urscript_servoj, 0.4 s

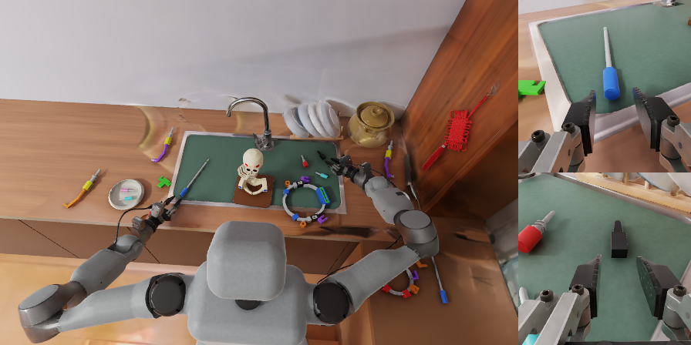R joints -148 -34 77 65 98 13 -28, 709 -321 32, 73 52 -45, 58 -81 1, 33. L joints 132 -14 -59 -108 -66 -22 9, 457 369 27, 88 -38 -30, -40 -92 0, 31. Camera -163 -35 1227, 55 3 -84, 6 -100 0
servoj([-2.5806, -0.5994, 1.3384, 1.1335, 1.7078, 0.2351, -0.4945]) # right
rq_move(170) # right
servoj([2.2973, -0.2369, -1.0363, -1.8831, -1.1604, -0.3864, 0.1598]) # left
rq_move(176) # left

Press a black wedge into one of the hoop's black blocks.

servoj([-2.5922, -0.6145, 1.3427, 1.1164, 1.7164, 0.2373, -0.4948]) # right
rq_move(172) # right
servoj([2.3103, -0.2329, -1.0443, -1.8831, -1.1616, -0.3874, 0.1575]) # left
rq_move(174) # left
